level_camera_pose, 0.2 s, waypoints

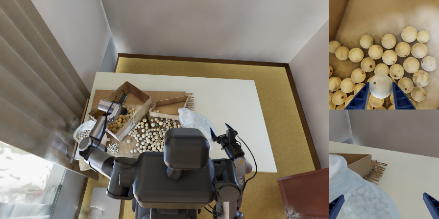R 356 1079 429, -27 28 92, 96 -2 29, 101. L -311 1208 607, 3 92 40, 95 10 -31, 27. Camera 1315, 1 89 46, 100 -1 0
R589770357473528592596498529101 L422802402503592540595510469027

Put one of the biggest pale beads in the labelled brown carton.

L420812401501593538594513467023
